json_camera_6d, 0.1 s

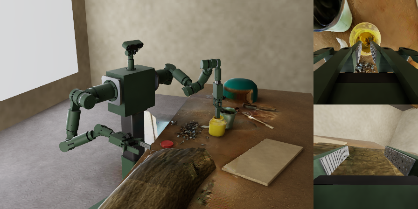R -59 232 1436, 80 27 -54, -58 14 -80, 85. L 402 69 1870, 5 96 27, 9 27 -96, 23. Base. Camera 841, 0 -94 -34
{"right": {"position": [-0.059, 0.232, 1.436], "rotation": [0.141, -0.953, -0.267, -0.584, 0.138, -0.800], "gripper": 0.085}, "left": {"position": [0.402, 0.069, 1.870], "rotation": [0.994, -0.076, 0.074, 0.091, 0.266, -0.960], "gripper": 0.023}, "base": [0.000, 0.000, 0.000]}

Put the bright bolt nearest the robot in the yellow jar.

{"right": {"position": [-0.059, 0.232, 1.436], "rotation": [0.141, -0.953, -0.268, -0.585, 0.138, -0.799], "gripper": 0.085}, "left": {"position": [0.400, 0.061, 1.869], "rotation": [0.995, -0.075, 0.072, 0.090, 0.266, -0.960], "gripper": 0.019}, "base": [0.000, 0.000, 0.000]}
